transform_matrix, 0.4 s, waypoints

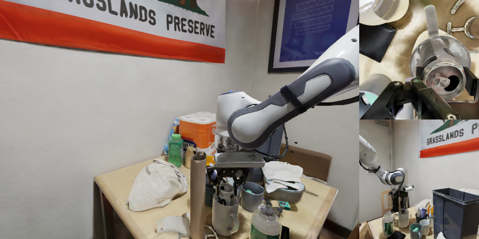R 589 144 140, -1 -4 -100, 65 76 -3, 57. Camera 278 613 511, 76 -62 -21, -63 -77 1
matrix: -0.762 0.647 -0.007 0.589 0.647 0.761 -0.035 0.144 -0.018 -0.031 -0.999 0.140; gripper: 0.057

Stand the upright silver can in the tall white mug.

matrix: -0.768 0.641 -0.005 0.585 0.641 0.768 -0.004 0.146 0.002 -0.006 -1.000 0.139; gripper: 0.056
